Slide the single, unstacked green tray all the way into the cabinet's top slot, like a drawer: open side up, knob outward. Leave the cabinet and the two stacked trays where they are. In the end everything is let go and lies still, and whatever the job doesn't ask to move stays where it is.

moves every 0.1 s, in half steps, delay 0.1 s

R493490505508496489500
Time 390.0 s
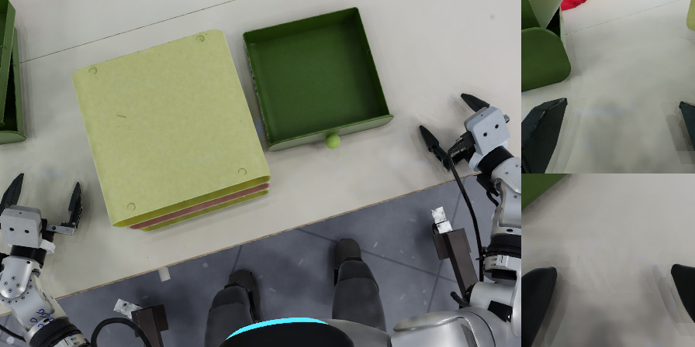C580 R569705311452539579582489556082e573674234 L412703284512525596598515484082e439679211

R488478508514490480500
R475464514525482464495
R470456517533476455495
R466452518538474450494
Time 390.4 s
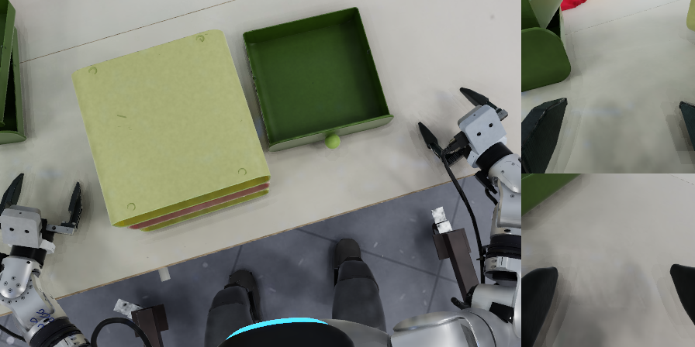C580 R567701312453538579577473558079e574673233 L412703284512525596598515484082e439679211

R466452518538474450500
R465454516538474450494
R465456516538472450500
R465458514539472452494
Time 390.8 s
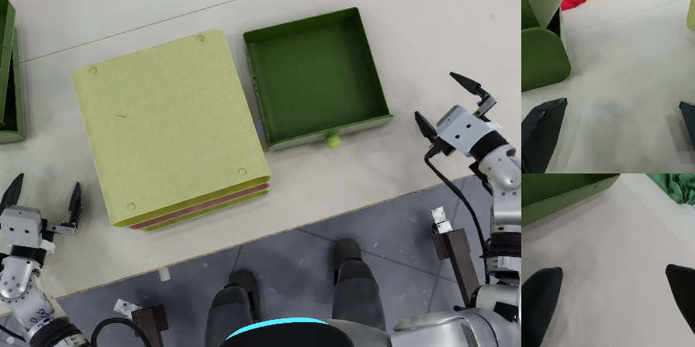C580 R562694315452535580555441559073e575672234 L412703284512525596598515484082e439679211

R465458514539472452500
R466462510539470452495
R466462510539470454500
R466468506538468456495
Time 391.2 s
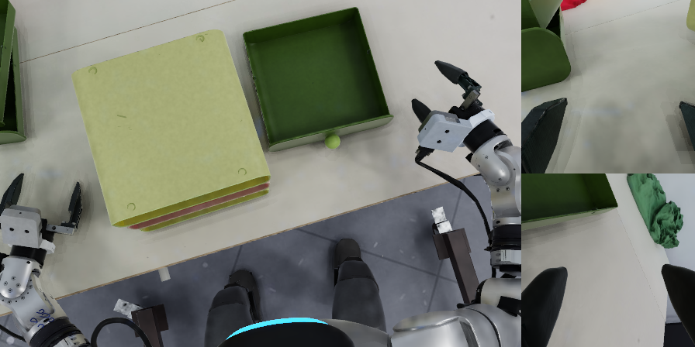C580 R556688317448531580525417549067e576670236 L412703284512525596598515484082e439679211

R469474502538470456500
R470476499538468456494
R468478498538466458495
R470482495538464460494
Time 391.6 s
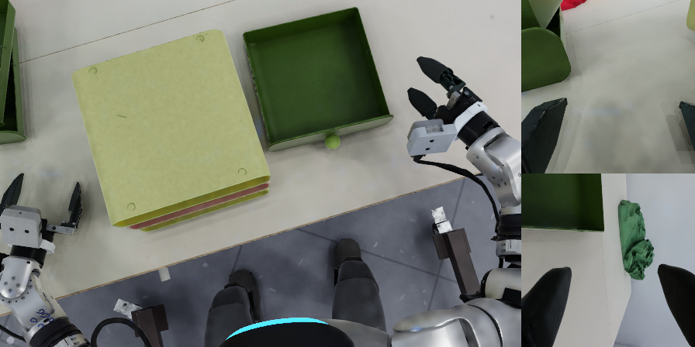C580 R551683318441527576494405530061e577667239 L412703284512525596598515484082e439679211

R471488493538464460500
R472494487537462462495
R472494487537462462500
R475498483535460464494
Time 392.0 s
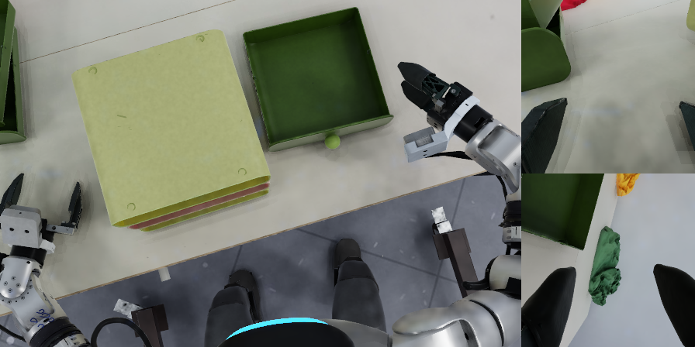C580 R546681317431525567468405503055e577664243 L412703284512525596598515484082e439679211

R475500483535460464500
R477502482535458466495
R477502482535456466500
R481502482535456466495
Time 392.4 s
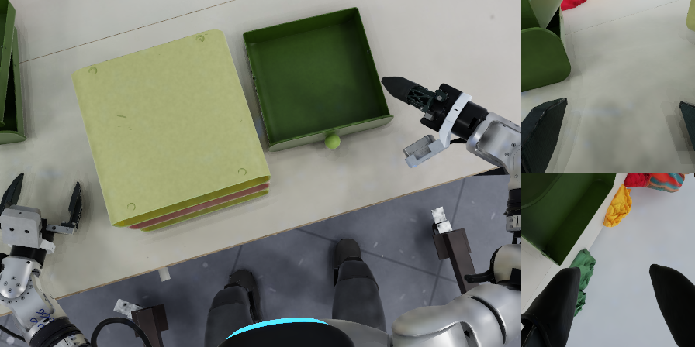C580 R541681314420527554453416473049e577660247 L412703284512525596598515484082e439679211

R483506483535456466500
R485508483534456468500
R487508483534456468500
R489508484534454468500e494468523
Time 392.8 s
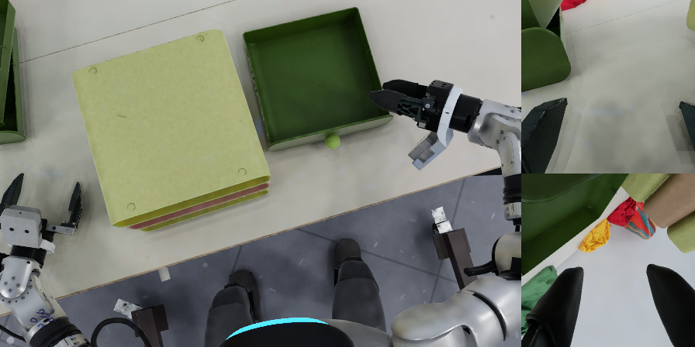C580 R537681311414532539451431447046e577657250 L412703284512525596598515484082e439679211

R491508484532454467500e493460525
R493510484532454467500
R491516482530454469500
R495516485530452469500
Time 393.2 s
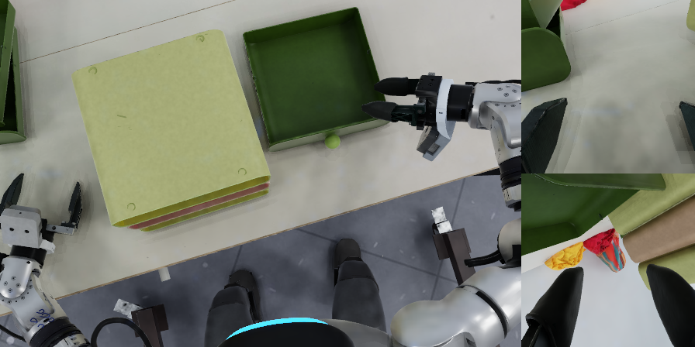C580 R534681308412543519461456419046e575650256 L412703284512525596598515484082e439679211

R497516485530452469500
R501518486528454469500
R504520487526456470500
R504518491525460472500
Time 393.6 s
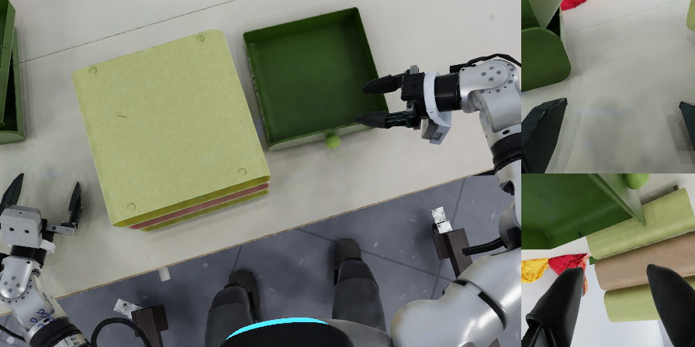C580 R531682306417556502482477404046e572644261 L412703284512525596598515484082e439679211

R503516492523462474500
R503514492521466475500
R503512496520466477500
R502512498520470481500
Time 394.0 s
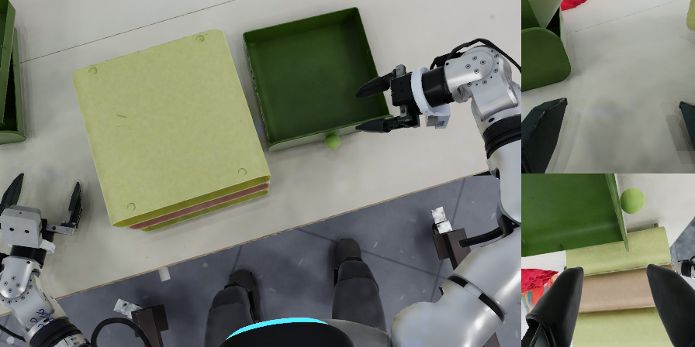C580 R531684304426567492501490401046e568640264 L412703284512525596598515484082e439679211

R502510500520470481500
R504506503514482488500
R505502507509492494500
R504498509
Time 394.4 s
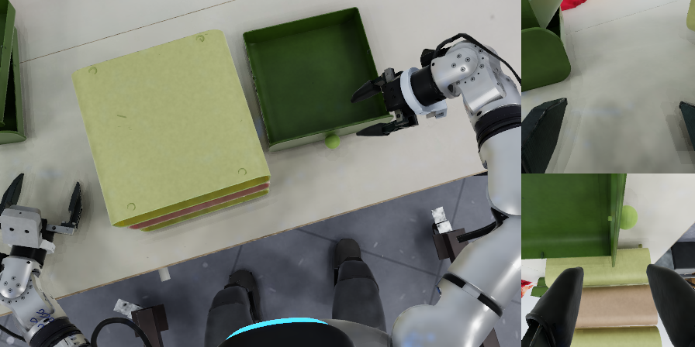C580 R530686303435574486519498402046e565638266 L412703284512525596598515484082e439679211

R502494511
R500494510
R500494510
R501494508
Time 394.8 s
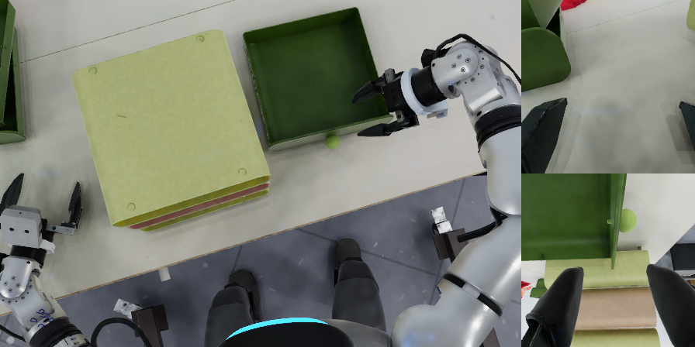C580 R531686303435575486519499402046e565638267 L412703284512525596598515484082e439679211

R499496506
R500496502
hold
hold
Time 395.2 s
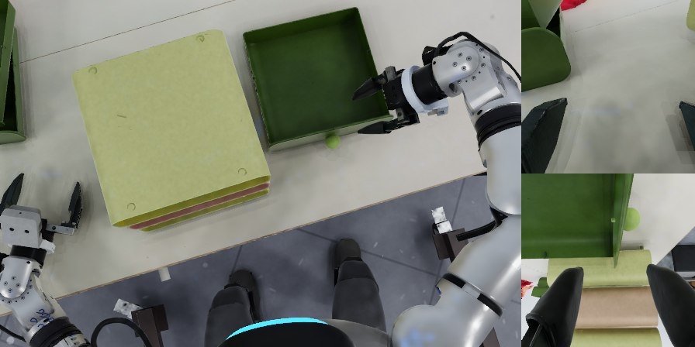C580 R531686304435575487519500402046e565638267 L412703284512525596598515484082e439679211

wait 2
R503522496498498500494
R505540495498496500494
R505540497
R502530500502496500493
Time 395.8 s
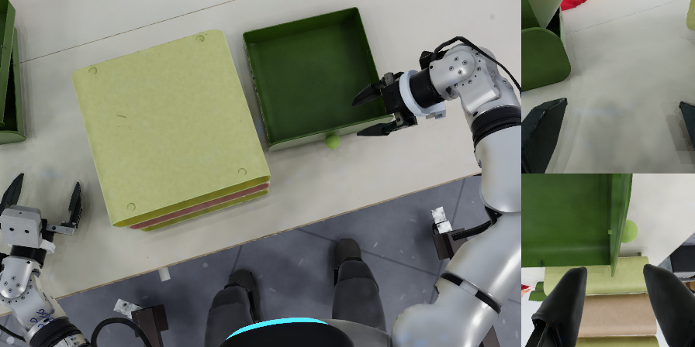C580 R531690303436575486520499402041e564641267 L412703284512525596598515484082e439679211

R502526500502496500494
R502528498
R504522499502498500500e484512509
R502518498e482508509
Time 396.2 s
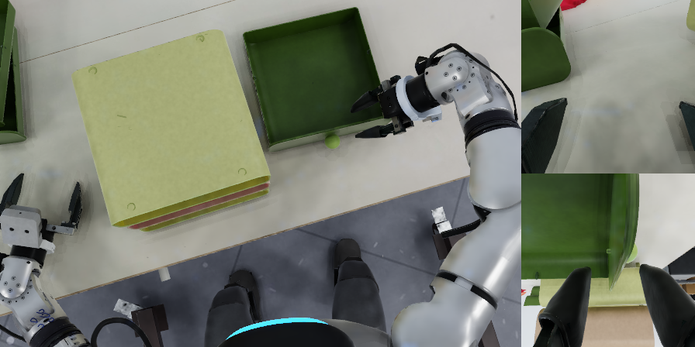C580 R532695302437576485523499403035e563644268 L412703284512525596598515484082e439679211

R502516498500498502500
R504518499
R504518503
R504514503
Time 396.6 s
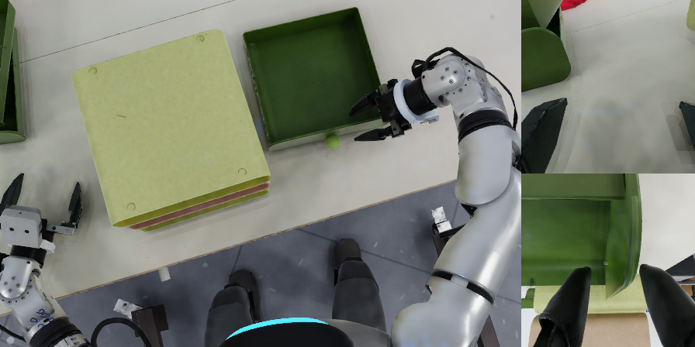C580 R532698302437576484525500403035e560646269 L412703284512525596598515484082e439679211

R502506502500502500465
R500500502500502502465
R500500500500502502478
hold
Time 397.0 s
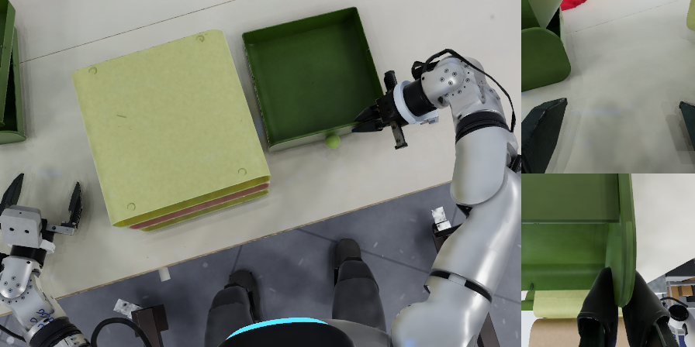C580 R532699302437576484525500403003e560648269 L412703284512525596598515484082e439679211

hold
hold
hold
hold
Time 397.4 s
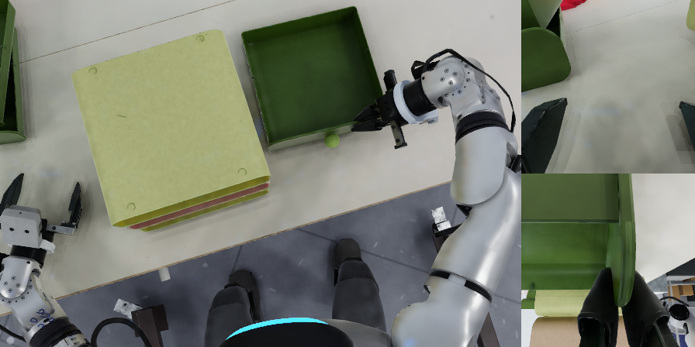C580 R532699302436575484524500403003e560648269 L412703284512525596598515484082e439679211

hold
hold
R506480499499504504498
R510458500500508510498
R516420499505514519498
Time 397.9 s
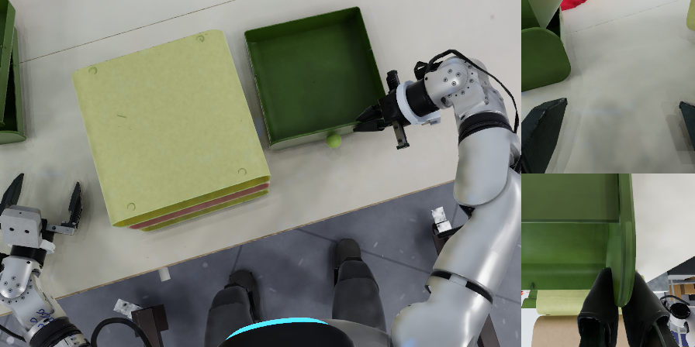C580 R533697302435575485522499403003e562646268 L412703284512525596598515484082e439679211

R511392498509516528498
R508374491510518532498
R497376483508514534498
R490376478506512532498
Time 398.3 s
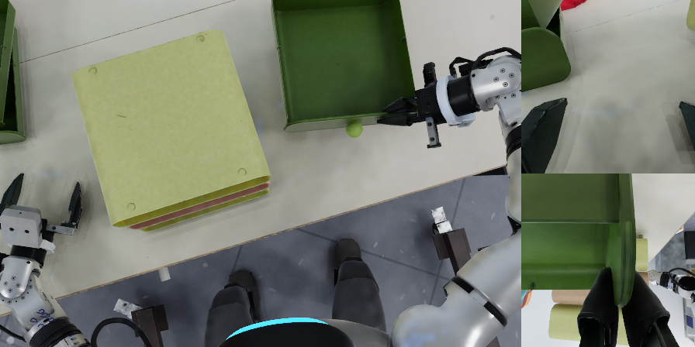C580 R538680301425566496510505401003e571635261 L412703284512525596598515484082e439679211

R485376473506510532498
R472378464505504529498
R459382458501498527498
R440392450498488522498
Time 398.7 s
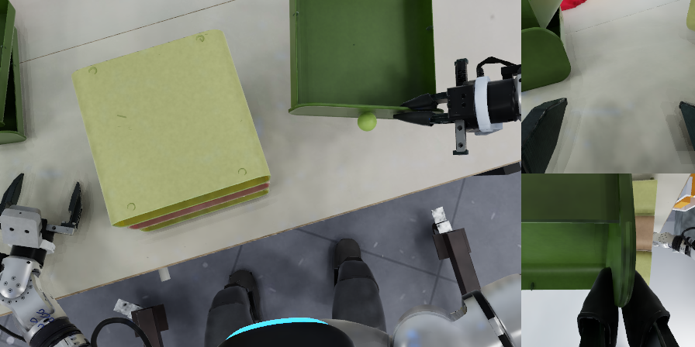C580 R537658296415552504501510401003e577627250 L412703284512525596598515484082e439679211

R429400444494482519498
R418412436491474515498
R415418434492472513498
R429438444492476509498
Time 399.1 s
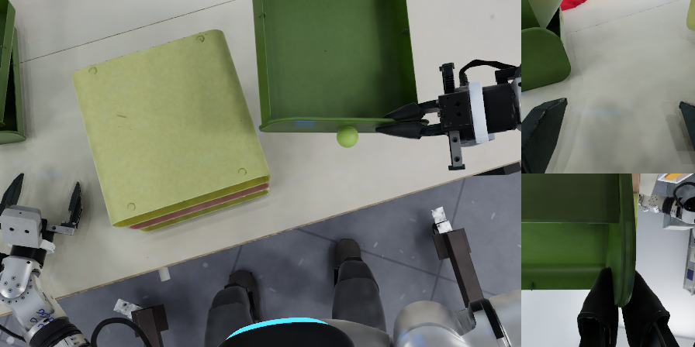C580 R526642287410542494509506401003e578624245 L412703284512525596598515484082e439679211

R449458458495482505498
R463470471497486504498
R469476478500488502498
R473478481502488502498
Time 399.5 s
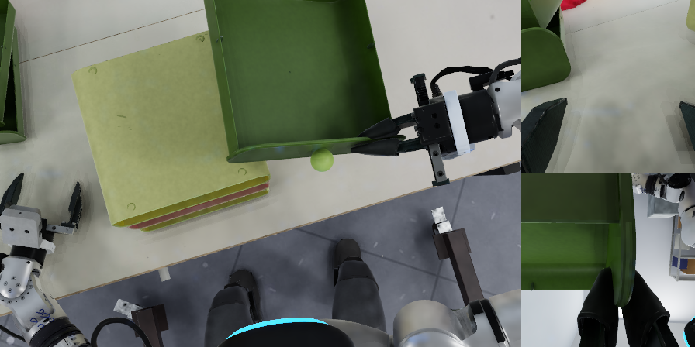C580 R519636280409539485517502402003e578623245 L412703284512525596598515484082e439679211

R477480484502490502498
R478480486504490503498
R480482486504492503498
R480482486504492503498
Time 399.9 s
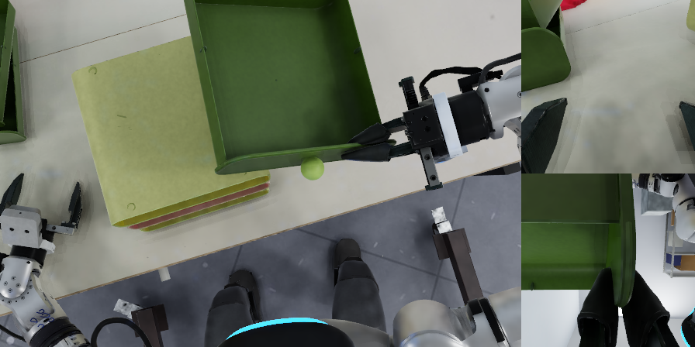C580 R516634279410539481521500402003e577622246 L412703284512525596598515484082e439679211

R482484487504492503498
R485486491504492503498
R489490494504494501498
R491490494504496501498
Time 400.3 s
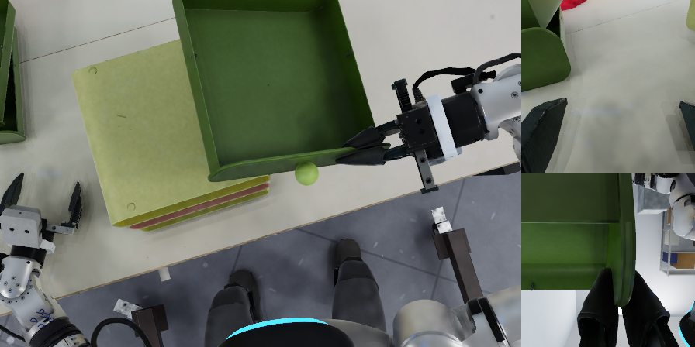C580 R514633277410538478523500403003e577621247 L412703284512525596598515484082e439679211

R492490497
R492490497506496503498
R494490497506496503498
R494492497506496503498
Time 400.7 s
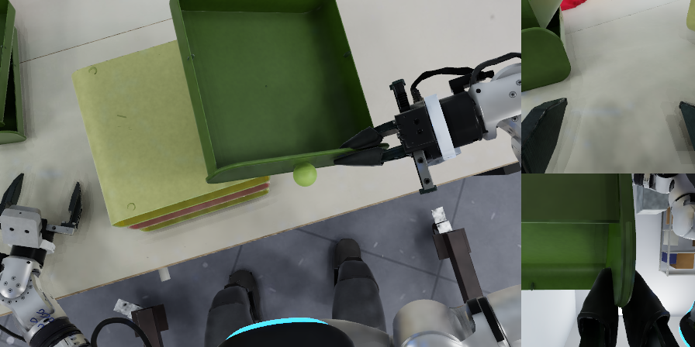C580 R514633277410538478523499403003e577621247 L412703284512525596598515484082e439679211

R496496499
hold
hold
hold
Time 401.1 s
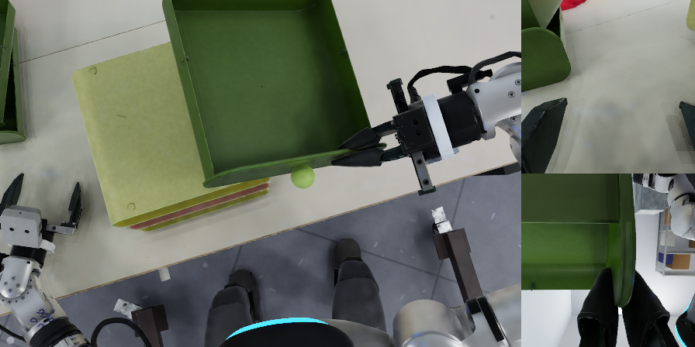C580 R513632277410538477525502403003e576621247 L412703284512525596598515484082e439679211

hold
R486492485496494501498
R473482471489488502498
R458474454486478501498
R449470446483474503498
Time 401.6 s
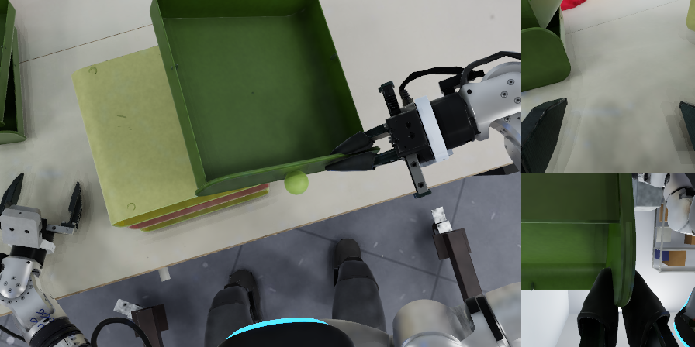C580 R510630274411536472529499404003e575620248 L412703284512525596598515484082e439679211

R454472451483478503498
R454472449483478503498
R451470446481476503498
R454474449483478503498
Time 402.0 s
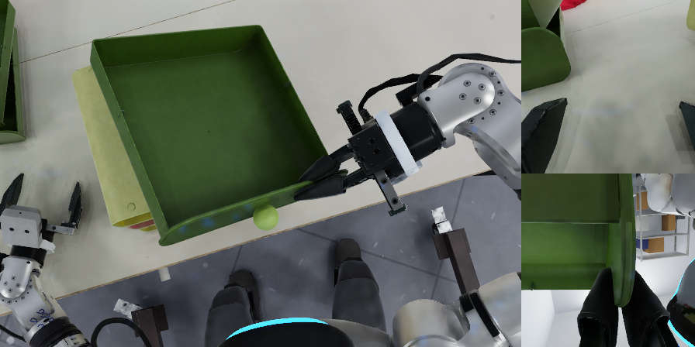C580 R501625265416531456543491410003e571618253 L412703284512525596598515484082e439679211

R456474451483478503498
R452474449481476503498
R456476451484478501498
R458474454483480503498
